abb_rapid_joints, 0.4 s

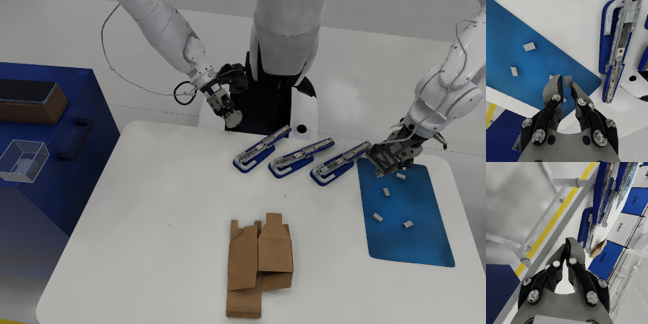R joints 5 -53 -74 -109 -111 35 33, 274 -143 31, 48 61 -63, 38 50 78, 0. L joints 12 -38 0 -85 25 -20 -52, 448 256 79, 14 -20 -97, -84 -54 -1, 10. Camera 926 -90 729, -59 -2 -81, -7 100 3
T_ROB_R: MoveAbsJ [5.5,-52.8,-74.4,-109.4,-110.9,35.2,33.1], vmax, fine, tool0;
T_ROB_R: g_MoveTo 0.0;
T_ROB_L: MoveAbsJ [12.4,-38.4,-0.3,-84.9,24.7,-19.6,-52.0], vmax, fine, tool0;
T_ROB_L: g_MoveTo 10.2;

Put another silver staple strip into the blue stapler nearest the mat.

T_ROB_L: MoveAbsJ [13.6,-40.1,-0.6,-92.6,23.5,-8.4,-55.0], vmax, fine, tool0;
T_ROB_L: g_MoveTo 0.0;
